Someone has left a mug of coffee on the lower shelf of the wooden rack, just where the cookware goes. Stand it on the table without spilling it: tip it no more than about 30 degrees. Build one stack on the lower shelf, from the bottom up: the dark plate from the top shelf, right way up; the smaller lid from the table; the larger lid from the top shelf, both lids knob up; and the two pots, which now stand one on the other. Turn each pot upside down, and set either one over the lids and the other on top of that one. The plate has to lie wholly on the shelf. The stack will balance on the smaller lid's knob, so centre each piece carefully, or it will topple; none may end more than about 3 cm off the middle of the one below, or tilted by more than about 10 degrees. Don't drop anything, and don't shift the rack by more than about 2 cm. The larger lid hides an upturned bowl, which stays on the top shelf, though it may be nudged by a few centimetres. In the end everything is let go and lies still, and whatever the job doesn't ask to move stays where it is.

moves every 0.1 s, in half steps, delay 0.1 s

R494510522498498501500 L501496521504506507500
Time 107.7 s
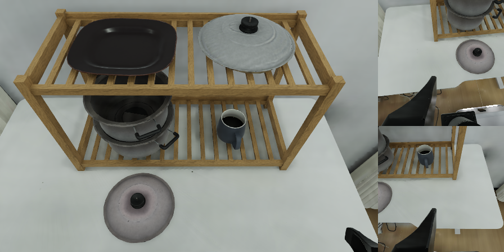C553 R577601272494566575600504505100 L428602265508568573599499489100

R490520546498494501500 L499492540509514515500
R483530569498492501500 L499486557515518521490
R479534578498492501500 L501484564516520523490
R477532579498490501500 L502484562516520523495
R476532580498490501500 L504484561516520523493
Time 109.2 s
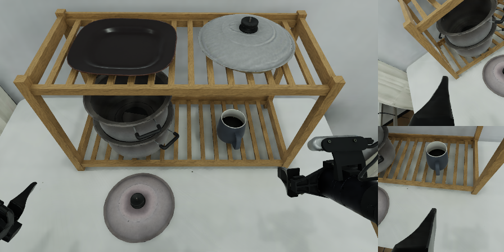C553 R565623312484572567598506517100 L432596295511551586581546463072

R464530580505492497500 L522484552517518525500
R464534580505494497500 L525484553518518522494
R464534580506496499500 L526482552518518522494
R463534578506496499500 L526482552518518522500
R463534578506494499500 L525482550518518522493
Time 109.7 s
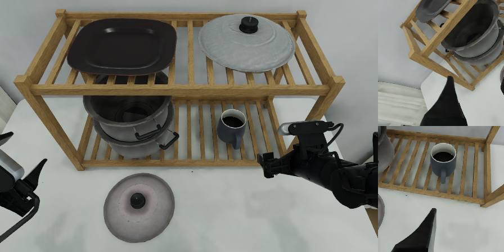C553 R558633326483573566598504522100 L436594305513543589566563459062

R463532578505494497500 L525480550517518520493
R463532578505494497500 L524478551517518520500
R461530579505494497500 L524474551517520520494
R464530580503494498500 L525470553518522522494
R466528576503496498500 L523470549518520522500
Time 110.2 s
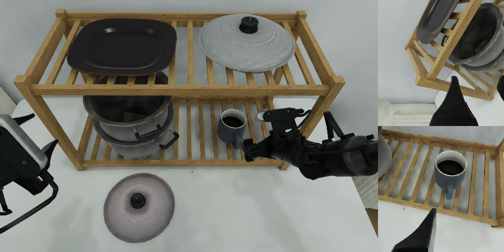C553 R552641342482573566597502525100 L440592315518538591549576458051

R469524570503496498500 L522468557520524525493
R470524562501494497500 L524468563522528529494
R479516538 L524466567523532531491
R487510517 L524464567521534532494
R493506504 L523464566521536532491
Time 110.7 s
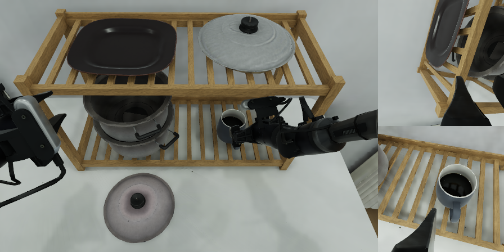C553 R547645354481572567596501526100 L443588327527532591525589461040

R494504501 L521468562519534528493
R494502501 L517476544513524518500
R496502500 L513480537512520516494
L509482534509518515494
L508480533509518515500
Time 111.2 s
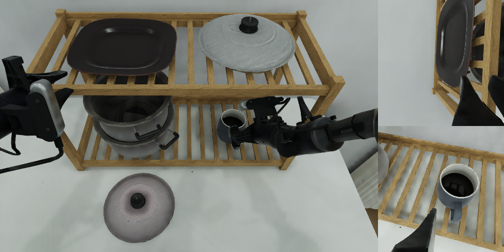C553 R546646354481572566596501527100 L446585336538529588505594467030

L508482528510516513500
L505488520507512508500
L504488519506510506500
L504488519506510506500
L504488519506510506500
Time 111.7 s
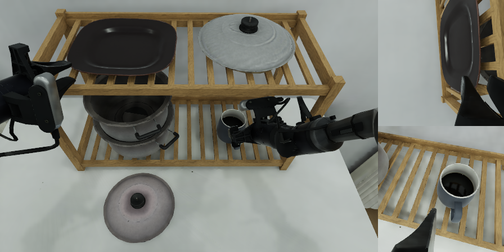C553 R546646354481573566596501527100 L447582342544528585492596472027

L504488519505510509500
L503488517504508507500
L503490512505506504500
L502492508
L501494506
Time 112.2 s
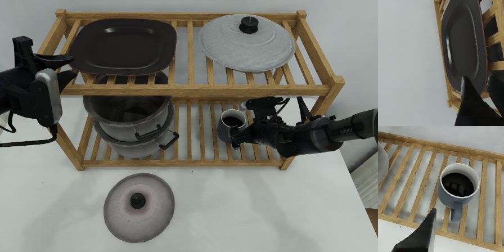C553 R546646354481573566596501527100 L447581344547529583486596475027

L501494506
L499492505
L499492505
L500492504
L500496504
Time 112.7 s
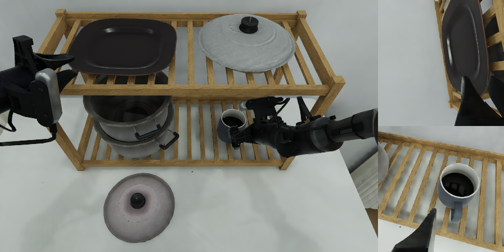C553 R546646354481573566596500527100 L447581344548528583486596476027

hold
hold
hold
hold
R492512521 L507522500497500502500
R486526539 L514544501493500504500
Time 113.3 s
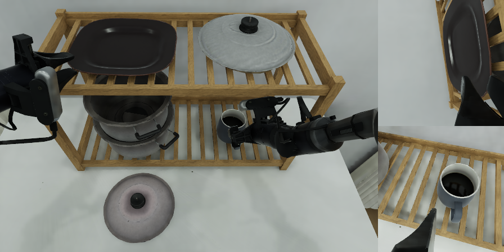C553 R546646355481573566596500527100 L448581345548528583486596476027

R478538557 L520554509491500505500
R477544563 L522556517490498506500
R483536550 L516544516491498505500
R485536544 L513528522495496503500
R486536543 L515514528
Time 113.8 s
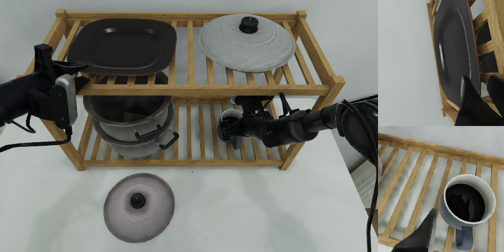C553 R542654366480572566596500529100 L451588348548532582485595472027

R492526533 L512506523
R493524527 L513504525
R493524527 L515504526
R496518521 L512504521
R500512512 L504504511
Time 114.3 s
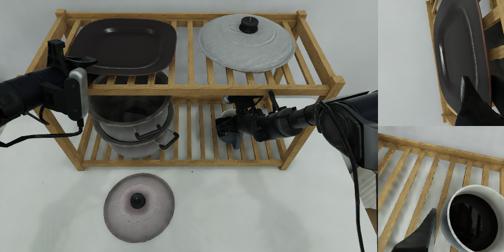C553 R539660373480572566596500529100 L455589353548532582485595472027

R502504503 L500504504
R503500501498504501460 L500504500498500504473
R504500500498504501460 L500506500498500504473
R502502499498504501460 L500504500499500503488
R502502499498502501460 L500502500499500503493
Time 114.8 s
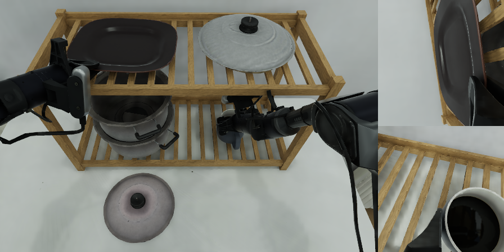C553 R539660374481572566596499528086 L455590354547532582485595471008

R502502499498502501460 L500502500499500503493
L500502500499500503493
hold
hold
R503488493 L498490497
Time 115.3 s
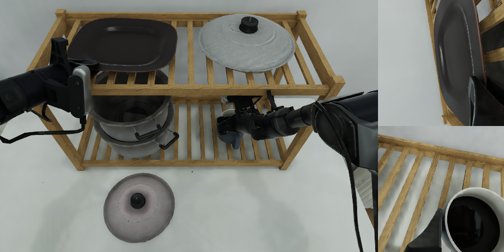C553 R539660374481572566596500528086 L455589354547533582484594471008

R504476491 L496476493
R504466488 L495464491
R504456488 L494456490
R502458496 L496462493
R500460507510500501490 L497466495505500497493
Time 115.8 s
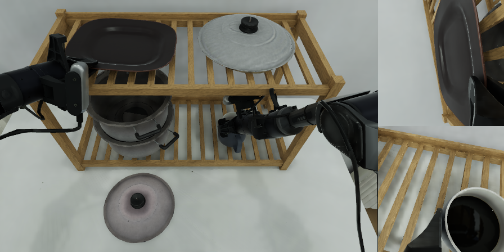C553 R540660371482576563596501527086 L455588353546536581482593469008

R498460515513500502490 L498468497507500496493
R497460518513500502490 L499468498507500496493
R497460518513500502490 L499470498507500496493
R497460518513498502490 L499470498506500494493
R495462519513500502490 L499474498506500494493
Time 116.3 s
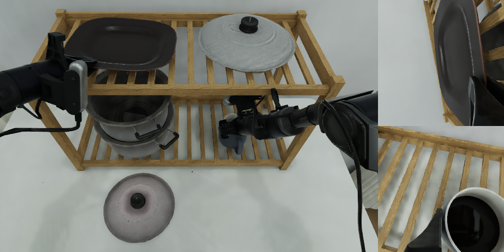C553 R541660369482577561596501527086 L454586353546536581482593469008

R495466519513500502490 L502482499
R496474516511500503490 L503490498
R497484511508500502490 L504494500
R499492505 L502496499
hold
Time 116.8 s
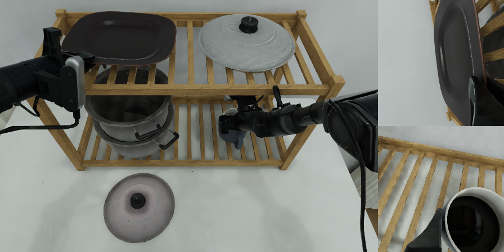C553 R540656371481573565596500527086 L454584353547533582484594471008

hold
hold
hold
R510498478 L510502473503502501493
R523496456500502500490 L518502448504506500493
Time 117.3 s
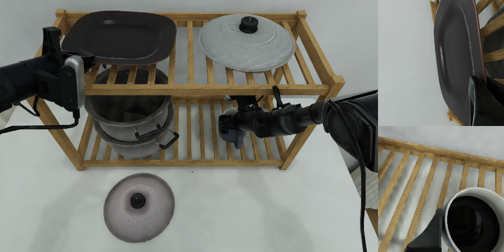C553 R540655371481573566596500527086 L454583352547533582484594471008

R531496439500504500490 L523506426506508499493
R536498436 L533512415505512497493
R536498436502504499490 L536514413505514497493
R526498459 L529512439503510498493
R529498459502506499490 L529514439503510498493
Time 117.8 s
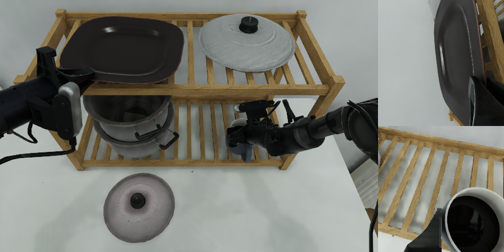C553 R545654358482573566596499527086 L458583338552528581484596477008

R533498454503506501490 L531516430505512497493
R541500443503506501490 L538518419505514497493
R534504456500506500490 L531516439505512497493
R536506455 L533518438503514498493
R538506451500506500490 L535520430505514497493
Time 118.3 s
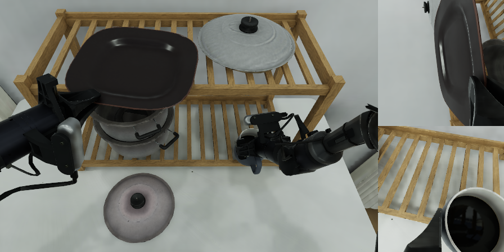C553 R550653348484572567597499525086 L464584325557523579484597483008

R545504443503506501490 L542524419505518497493
R534508456 L533520438503514498493
R538510459500506500490 L532522441503514498493
R544512457498506501490 L534528433503516498493
R554514449498506501490 L540534423503520498493
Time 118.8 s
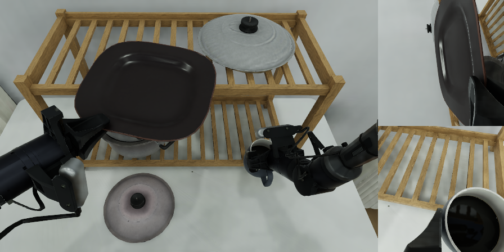C553 R557653339485571569598499522086 L470587312564519574484598489008

R543516458497506499490 L531526439502516499493
R541522459497506499490 L533530443502516499493
R545528459497506499490 L536538439502518499493
R555534451496506500490 L540548430501520502493
R543536458493504500490 L529536448503516501493
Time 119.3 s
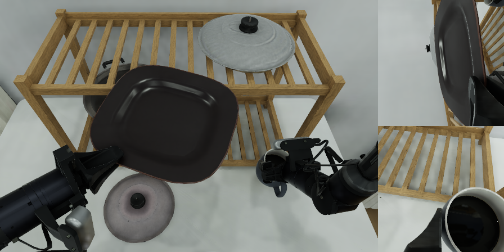C553 R566654331487570571598499519086 L477593299573517566483598493008

R539542456493504500490 L533542466498514501493
R541546455493506500490 L542554477496514500493
R546552449493506500490 L554570477493514504493
R535554458492504498490 L552574497492508507493
R521554469492502498490 L549572520492500507493
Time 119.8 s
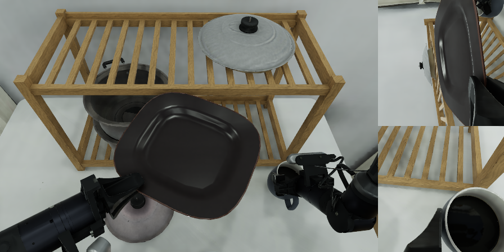C553 R574660325489570570599501514086 L485603293578520559481598492008

R509554476495500499490 L549564531494496506493
R505546481 L551554542499494503493
R504534488 L550548549500492500493
R502522496 L550548552500490500493
R504516500 L538534533
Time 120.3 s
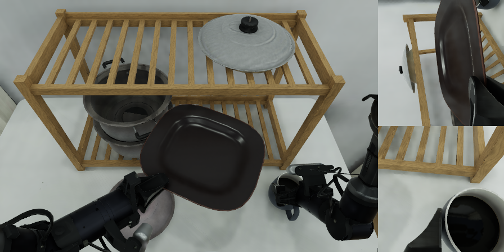C553 R576668321490574567599501514086 L494617301574527562477596486008

R503512498 L536536532500494500493
R504508495 L541542538500494500493
R503506493 L547548547500492500493
R504506495 L536536532
R503504498506500499515 L536536532502494499493
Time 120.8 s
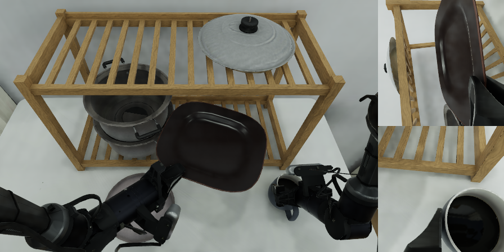C553 R576670321490574566599501514086 L502625312568529567477596482008

R502498503509500499515 L540542536501492502493
R500496504510502501512 L547550547501490502493
L534538533
R499504494 L535540531500494500493
R499504494 L539546535500494500493
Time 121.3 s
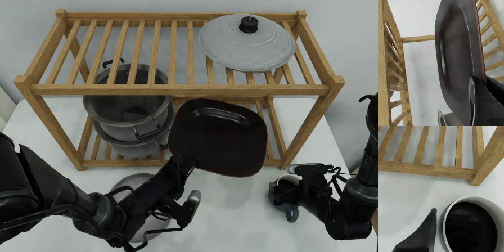C553 R576669323490572569599500514099 L508632321563529572478596481008

R499504494 L547554544498492501493
R500502496 L535542531
R500486493 L536546530498494501493
R501472490 L541552534498494501493
R502460487 L548558541498492501493
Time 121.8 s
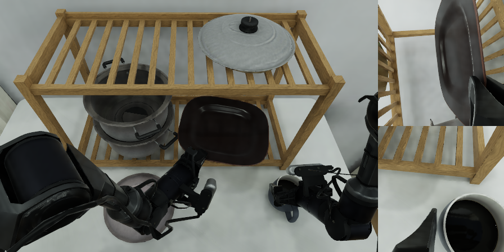C553 R576669322490573568599500514099 L516641331557528577481596479008

R502464492 L535546528498496504493
R499456491504496500500 L537546527498496504493
R495444487504492502500 L543550533497494502493
R490438480504490502500 L550558540498492501493
R492466475494492501500 L539548526
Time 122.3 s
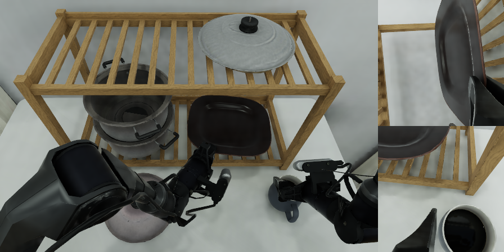C553 R576657323488565575599500516099 L523650341551528582484596477008

R488480468491486501500 L539548526498496501493
R487484466489482502500 L543550533498494501493
R483482464491478501500 L549554538498494501493
R485498463486482499500 L539546526
R485500463487482498500 L526548512498500504493
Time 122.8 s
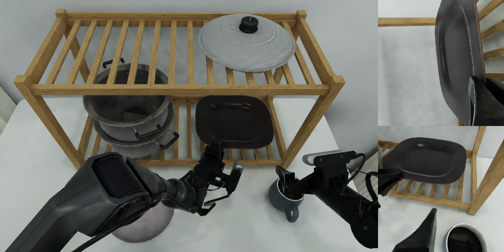C553 R573643324478554581597500525099 L531659351544528585487596475008

R486498464486482497500 L521548504496500505493
R487498466486482497500 L518546503
R489506467485484495500 L516542500
R495518468483488494500 L514532496
R499522471481492492500 L512526493499504503493
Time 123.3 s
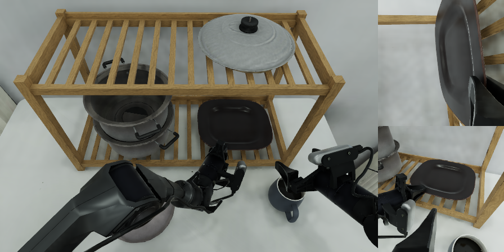C553 R569634324468546583593500536099 L533667354542531585487595472008

R501526471481494492500 L509522492
R504526472481494492500 L508520490
R504528472481494492500 L507520491
R502526473481494492500 L508520490
R502528473480494491500 L508518490
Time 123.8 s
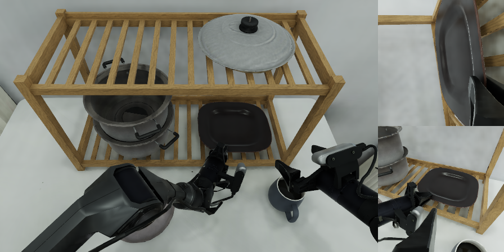C553 R568630323463543582591501541099 L534670354542531585486595472008

R506532475479496489500 L508514490
R509540476478498490500 L505512490
R513544478477500488500 L505512490494504506514
R514544480478502487500 L505512490489504509511
R514544480478502487500 L505514490481504511516
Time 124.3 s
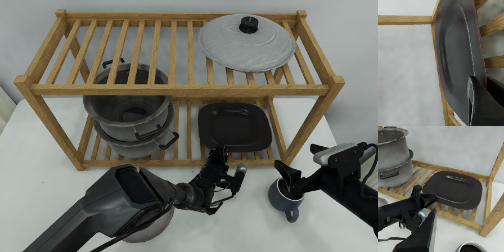C553 R566628322460541582590501543099 L534671354541532585486595472014

R514544480478502487500 L505512490475504513509
R512542481479502489500 L505510490481504511505
R511536484482502490500 L503514489486504508500
R510528485486502492500 L499516491491504505500
R507522489490500495500 L499514491493504504500
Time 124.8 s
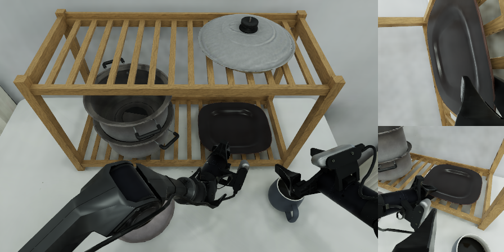C553 R567632321462547579590501543099 L535670354540541582481591463027

R505514492493500497500 L499514491495504503500
R502508496 L499514491495504503500
R501504497 L499514491495504503500
L498512492
L497510495
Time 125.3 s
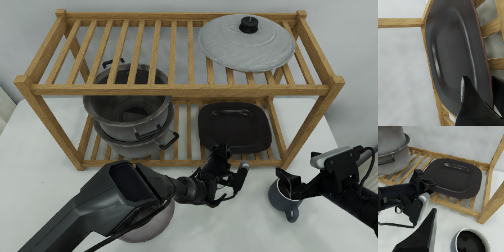C553 R568634320463551578590501543099 L535671353541543581480590462027

L498506497
hold
hold
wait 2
L492496484493500504500
L484494470486500508500
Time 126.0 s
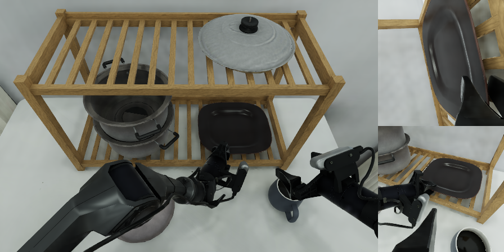C553 R568634319463551578590501543099 L534672352541544580479590461027

L473482458480498510500
L464472452479498508500
L456456458486498504500
L449448470493498500500
L447442478497496495500
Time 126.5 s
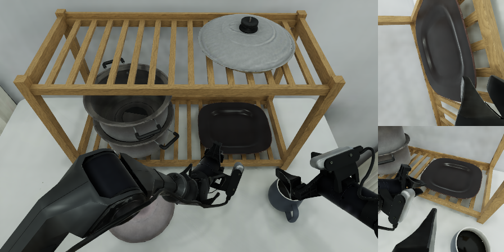C553 R568634319463551578590501543099 L527666345538555574475584451027

L444438485500494496505
L442434488501494495505
L441432491504494495500
R482506501497496499500 L441432491503494493500
R462512499495492499500 L441432491504496495500
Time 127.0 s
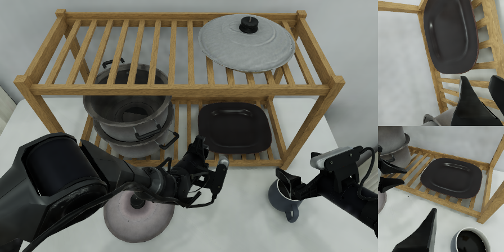C553 R568634319463551578590501543099 L515653340537556574479583448031

R451516499495490499500 L443432490504496495500
R436522499493488497493 L443434490504496495500
R426526498492486495493 L444438489501496495500
R420526499492486495500 L446440488501496495500
R444518503493490497500 L462460490
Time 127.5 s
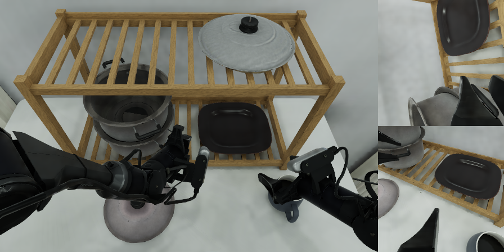C553 R555638318457555571586502551093 L503638338537553576484584449031

R441518507496492498495 L461462489499498498506
R430520504496490498495 L454458486499498498506
R418522503495488496500 L449450484501498497500
R436516506496490498500 L461462489
R435516504496490498495 L461462489499498498500
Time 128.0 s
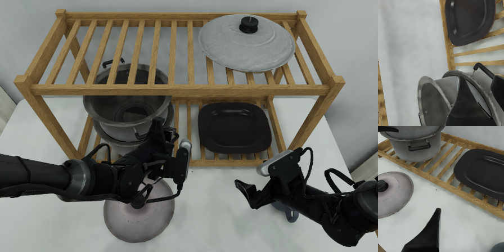C553 R541642317452559565582502558089 L494628335537552577488585449037

R426520500496490498495 L455458487499498498500
R415522498495490496500 L447452485501498497500
R434516500496494498500 L460464487
R434516500496494498495 L460466487500498500500
R425520496496492498495 L457462486499498498500
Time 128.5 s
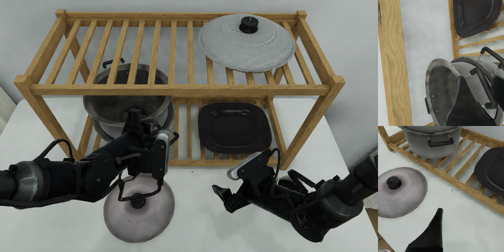C553 R528647316450563560577501564083 L484618333537550578492586449037

R413522494496490498500 L450456486
R432516496496492498500 L461468489499498498500
R431516494498492497495 L471476490500500500505
R423518492498492497495 L474480492500500500505
R412522490497492495500 L474478492
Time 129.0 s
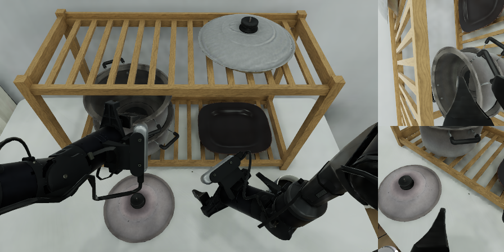C553 R514651314448566555573501568077 L476610330538549579495586449040

R430516493498494497500 L480484493
R429516491496494498495 L491494496
R423518488496492498495 L496502498
R412520485496490498500
R429514487498492497500
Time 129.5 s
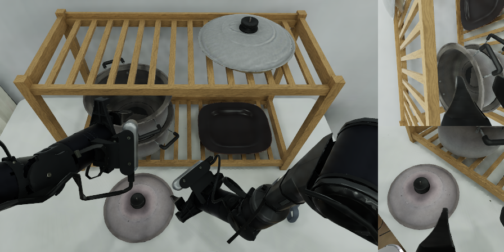C553 R499656312447568551570500572072 L473607329538548579495586449041

R429514487498492497500
R429514487498494497500
R429514487496494498500
R436512487497494499500
R450508490
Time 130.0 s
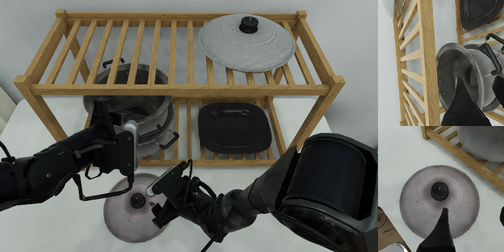C553 R487660310447571547566500575072 L473607329538549579494586450041

R457506491499494498494
R462502490499496498494
R464502491
R467500492
R470500492498496501500
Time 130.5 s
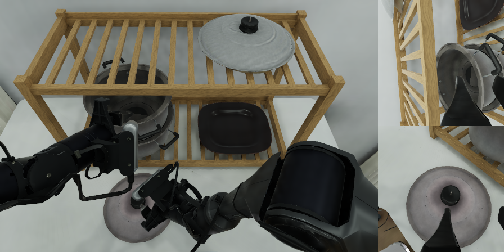C553 R480662309448572545565499576066 L473607329538549579494586450041

R470500492
R470500492
R474498492
R480496493
R483496494
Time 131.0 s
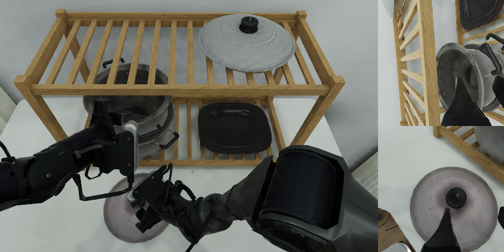C553 R478663309448573544564499577066 L473607329538549579494586450041

R485496495
R485494495
R488494496
R492496498
R496498500
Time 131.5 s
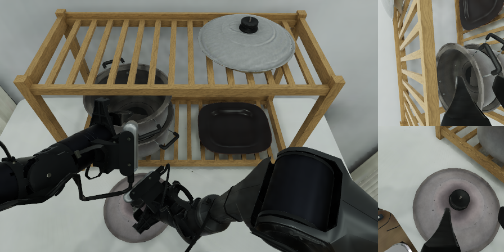C553 R476662308447572544564500577066 L473607329538549579494586450041

hold
hold
hold
R486522508
R474544515
R465560523
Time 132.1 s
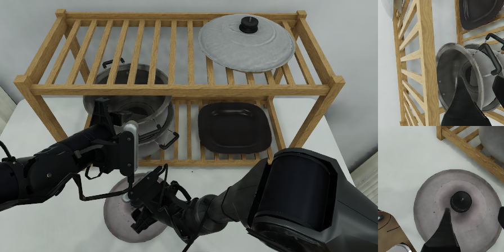C553 R475663308447572544563500577066 L473607329538549579494586450041

R461566528
R471546522
R476538519
R479534520
R485524518
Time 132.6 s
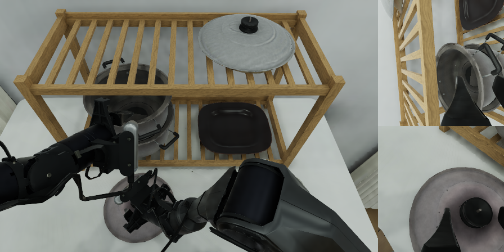C553 R467676312447573544563500577066 L473607329538549579494586450041

R496512512
R502502508500498500460
R501498506500498500460
R502498508500498500460
R503498505500500500464
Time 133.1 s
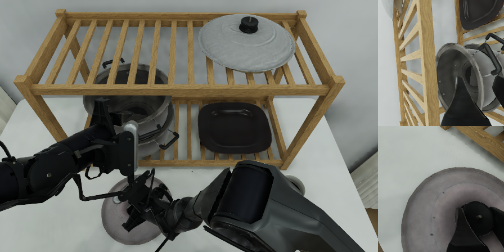C553 R466678313446573543563500578037 L473607329538549579494586450041

R502498503500500500464
R502498503500500500464
R502500503
hold
R504480507
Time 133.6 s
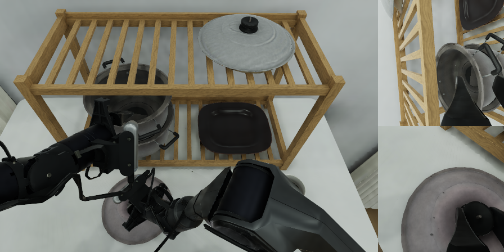C553 R466678313446573543562500578037 L473607329538549579494586450041

R506462510
R507448512
R504440514
R499452510
R499470505
